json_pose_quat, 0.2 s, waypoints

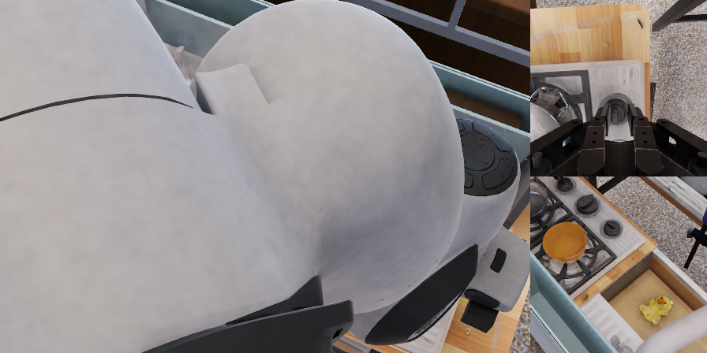R 269 -199 45, -2 -3 -100, -100 5 2, 21. Camera -10 -157 859, 39 18 -90, 41 -91 0
{"arm": {"position": [0.269, -0.199, 0.045], "rotation": [0.018, 0.688, -0.726, 0.002], "gripper": 0.021}}

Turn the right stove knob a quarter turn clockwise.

{"arm": {"position": [0.280, -0.172, 0.105], "rotation": [-0.004, 0.684, -0.729, 0.003], "gripper": 0.061}}
